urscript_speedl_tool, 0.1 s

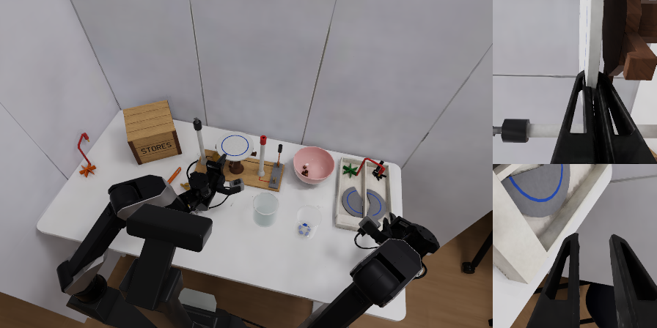R 434 855 421, 23 42 88, 43 -85 30, 19. L -74 822 631, 34 0 94, 1 100 -1, 6. Camera 965, 0 81 59, 100 0 0

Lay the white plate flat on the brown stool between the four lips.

speedl(in_tool([0.000, 0.000, 0.000, 0.00, 0.00, 0.00]), a=5) # right
rq_move(202) # right
speedl(in_tool([-0.008, -0.003, 0.002, 0.00, 0.00, 0.00]), a=5) # left
rq_move(255) # left
